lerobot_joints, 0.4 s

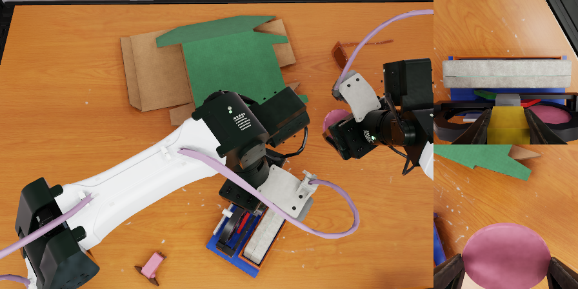R joints 5 82 60 -41 -15 -24, 334 -227 135, 42 31 -85, 56 -83 -2, 67. L joints -56 116 111 -77 16 64, 191 -72 157, -16 -27 -95, -85 53 0, 26. Camera -7 -6 850, 40 2 -92, 0 -100 -2
{"right_j1.pos": 5.2, "right_j2.pos": 81.6, "right_j3.pos": 60.1, "right_j4.pos": -41.0, "right_j5.pos": -15.2, "right_j6.pos": -24.5, "right_grip.pos": 72, "left_j1.pos": -56.4, "left_j2.pos": 115.6, "left_j3.pos": 111.1, "left_j4.pos": -77.0, "left_j5.pos": 16.4, "left_j6.pos": 64.2, "left_grip.pos": 28}

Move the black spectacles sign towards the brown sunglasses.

{"right_j1.pos": 5.2, "right_j2.pos": 81.6, "right_j3.pos": 60.1, "right_j4.pos": -41.0, "right_j5.pos": -15.2, "right_j6.pos": -24.5, "right_grip.pos": 66, "left_j1.pos": -58.2, "left_j2.pos": 118.9, "left_j3.pos": 114.8, "left_j4.pos": -76.7, "left_j5.pos": 18.0, "left_j6.pos": 64.2, "left_grip.pos": 0}
